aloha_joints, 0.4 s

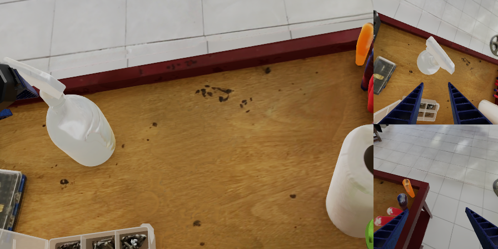R joints -10 -7 -6 -137 -14 88 -93, 432 -220 145, 78 12 -62, 15 -99 -1, 103. L joints 34 125 25 -83 -37 -49 -89, 463 415 267, 46 -23 -86, 11 -94 31, 46. Camera 67 190 796, 48 3 -88, -25 -95 -17
[0.585, 2.183, 0.440, -1.454, -0.641, -0.861, -1.548, 0.45, -0.175, -0.118, -0.110, -2.395, -0.239, 1.531, -1.622, 1.00]

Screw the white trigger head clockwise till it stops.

[0.708, 2.533, 0.445, -1.193, -0.514, -1.041, -1.806, 0.41, -0.175, -0.118, -0.110, -2.395, -0.239, 1.531, -1.622, 1.00]
